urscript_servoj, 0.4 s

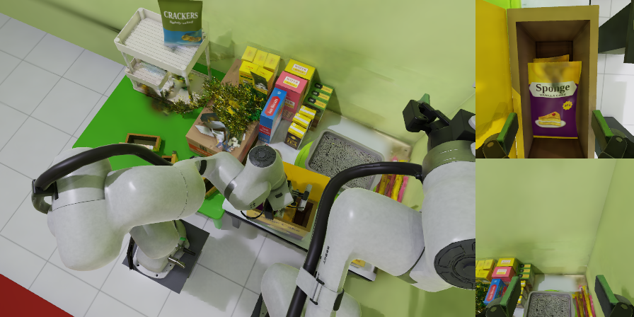R joints 0 -61 -4 -130 0 134 -2, 370 -290 741, 91 0 -42, 0 -100 0, 91. L joints -26 -20 -27 -159 -33 149 62, 251 -80 165, 2 -24 -97, -100 -8 0, 91. Camera -68 -78 1239, 35 17 -92, 43 -90 0
servoj([0.0087, -1.0712, -0.0765, -2.2676, -0.0039, 2.3358, -0.0304]) # right
rq_move(0) # right
servoj([-0.4525, -0.3568, -0.4699, -2.7812, -0.5803, 2.5920, 1.0895]) # left
rq_move(0) # left

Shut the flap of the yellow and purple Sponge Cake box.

servoj([-0.4595, -0.4693, -0.4176, -2.7897, -0.5778, 2.4908, 1.1082]) # left
rq_move(112) # left
